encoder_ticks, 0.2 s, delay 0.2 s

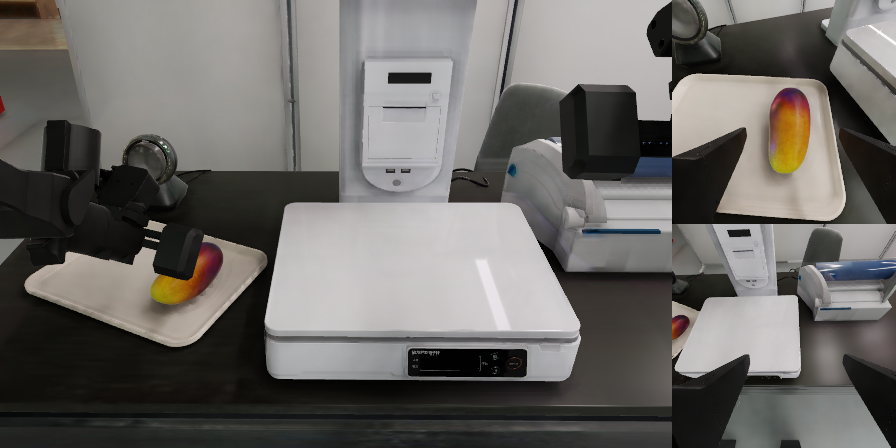R joints 0 69 72 -44 -1 1, 350 -248 321, 76 2 -65, 0 -100 -2, 86. L joints 4 121 79 -1 19 17, 547 237 103, 71 -27 -65, -35 -94 0, 86. Camera -49 -2 506, 85 1 -52, 1 -100 0
2049,2838,2872,1551,2040,2060,86,2095,3424,2944,2034,2260,2240,86

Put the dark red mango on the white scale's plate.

2049,2838,2872,1551,2040,2060,86,2091,3445,2958,2042,2258,2240,86
